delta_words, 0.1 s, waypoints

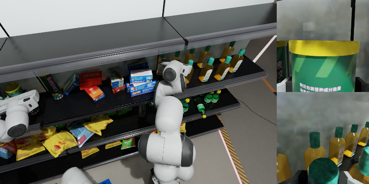R 259 639 815, 36 40 85, 92 0 -39, 33. L -688 644 553, -50 9 86, 86 0 51, 66. Camera 1248, 0 75 66, 100 1 0

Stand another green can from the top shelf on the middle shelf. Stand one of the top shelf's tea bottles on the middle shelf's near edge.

R right 1 up 25 tipaway 0 close 6 L right 2 up 25 near 1 tipaway 0 close 7
